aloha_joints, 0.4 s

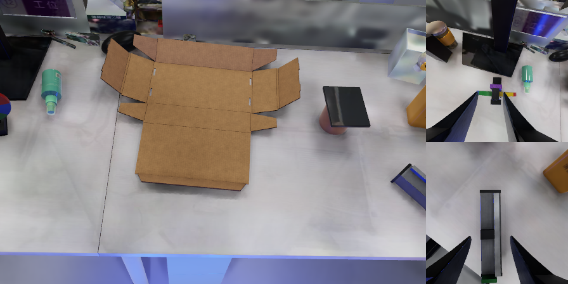R joints -44 129 112 -69 -27 -86, 384 -555 78, 33 28 -90, 68 -73 2, 66. L joints 21 101 86 -26 0 -1, 474 485 184, 67 27 -70, 37 -93 0, 43. Camera -4 -1 857, 51 -3 -86, 6 -100 7
[0.372, 1.767, 1.499, -0.451, 0.006, -0.021, 0.49, -0.761, 2.246, 1.962, -1.208, -0.469, -1.493, 0.76]

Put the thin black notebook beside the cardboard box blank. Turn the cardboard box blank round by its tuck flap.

[0.347, 1.645, 1.467, -0.588, 0.000, -0.108, 0.50, -0.752, 2.132, 1.875, -1.157, -0.471, -1.311, 0.76]
